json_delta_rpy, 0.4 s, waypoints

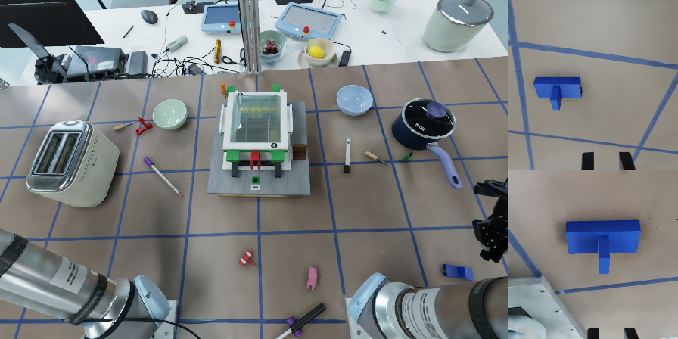R 223 -587 129, -69 15 -71, -20 -98 -1, 18. L 395 835 202, -63 -2 -78, 15 -98 -9, 18. Camera 182 -28 795, 41 4 -91, -2 -100 -6

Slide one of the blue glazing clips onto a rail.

{"right": {"position": {"x": -3.0, "y": 0.6, "z": -0.9}, "rotation": {"roll": -0.4, "pitch": 0.4, "yaw": -0.5}, "grip": 0.20}, "left": {"position": {"x": -93.9, "y": 60.1, "z": -60.4}, "rotation": {"roll": -5.4, "pitch": 5.0, "yaw": 2.2}, "grip": 0.20}}
